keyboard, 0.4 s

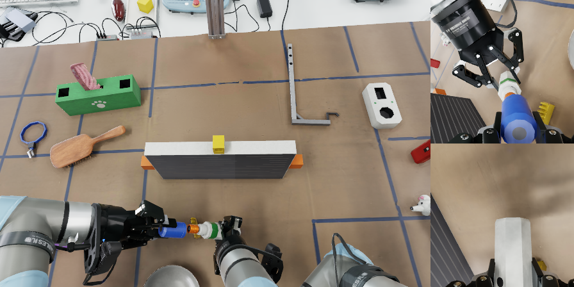R -29 734 81, -24 86 46, -30 38 -87, 39. L -146 647 80, 75 66 2, -56 66 -50, 36. Camera 813, -5 91 41, 100 6 0

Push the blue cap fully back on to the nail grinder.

R> x39 L> f1 x35
